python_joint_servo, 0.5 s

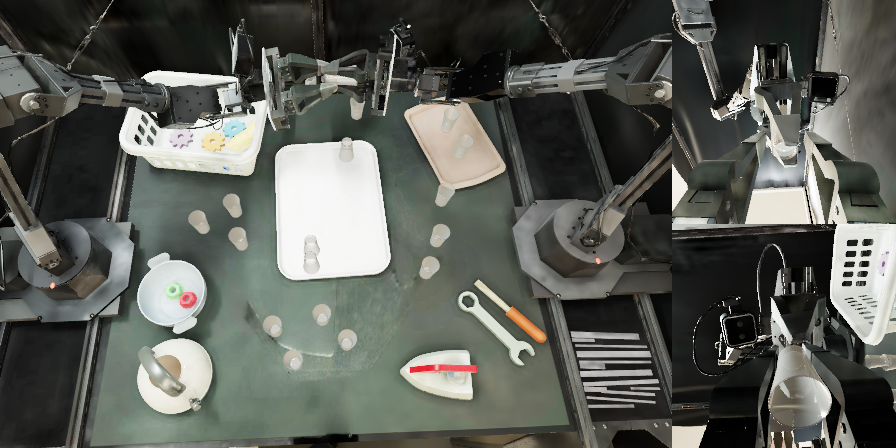R joints -40 5 35 138 47 -60, 246 -16 253, 19 98 -1, -1 -1 -100, 24. L joints 39 17 28 -138 67 153, 241 -19 251, 5 -98 20, 100 6 0, 45. Camera -295 -3 842, 41 -2 -91, -5 -100 0
right.servo_j([-0.693, 0.081, 0.610, 2.413, 0.824, -1.051])
right.gripper.move(0.024)
left.servo_j([0.684, 0.302, 0.490, -2.415, 1.166, 2.678])
left.gripper.move(0.045)

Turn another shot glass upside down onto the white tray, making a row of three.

right.gripper.move(0.020)
left.servo_j([0.685, 0.304, 0.484, -2.413, 1.169, 2.665])
left.gripper.move(0.031)
